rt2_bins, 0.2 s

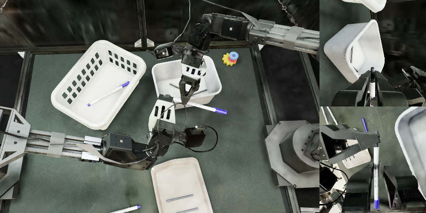R 139 -116 154, -51 27 -82, 77 -29 -58, 8. L 146 -70 151, 82 -32 -48, 46 -15 88, 4. Camera -154 -27 796, 40 -2 -92, -5 -100 1

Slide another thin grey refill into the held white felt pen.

0 128 128 128 128 128 128 255 128 127 128 128 128 128 255
